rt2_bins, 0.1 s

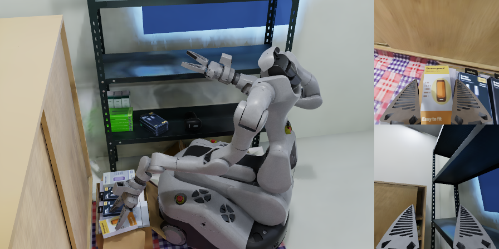R 415 -130 914, 92 18 34, 19 -98 0, 119. L 578 383 274, 41 38 -83, 68 -73 1, 102. Camera -219 1467 1710, 30 -77 -56, -93 -37 0

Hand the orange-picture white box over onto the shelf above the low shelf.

0 128 128 128 128 128 128 1 128 128 128 128 128 128 38
